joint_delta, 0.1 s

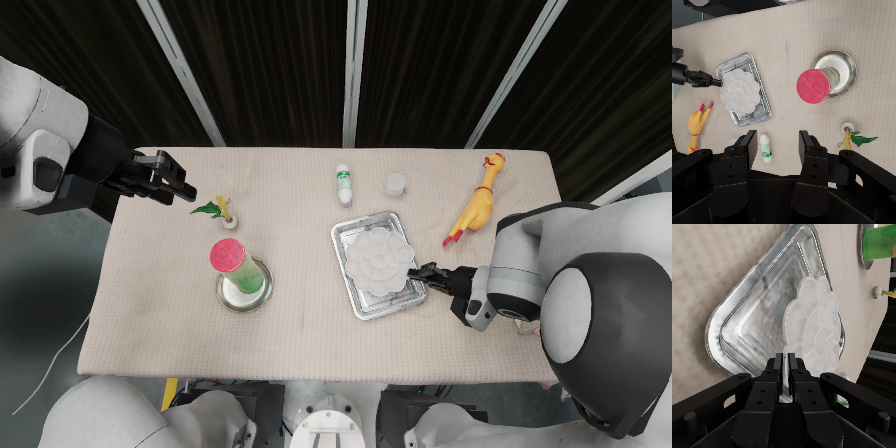R joints 6 12 -18 -160 93 126 57, 347 -187 49, 29 72 -63, 24 58 78, 5. L joints -38 -52 37 -139 6 101 124, 348 243 426, 5 -40 -92, 2 92 -40, 38. Camera 117 -1 893, 39 1 -92, 5 -100 1

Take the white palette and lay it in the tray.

R497535501519509484479495 L509505519530468462466500
